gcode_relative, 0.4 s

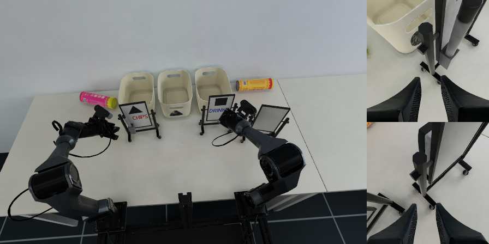R 310 -318 157, 31 -52 -80, -85 -52 1, 25. L 358 280 163, 49 -40 -78, -66 -75 -3, 25. Camera -152 -21 941, 55 -2 -84, -8 -100 -3

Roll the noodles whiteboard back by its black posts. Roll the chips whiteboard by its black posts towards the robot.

T1 G91 G1 X0.6 Y-0.6 Z-0.7 A-0.5 B-0.1 C-0.5 S25.9
T2 G91 G1 X-0.4 Y-0.8 Z-0.3 A-0.2 B-0.1 C0.2 S25.6
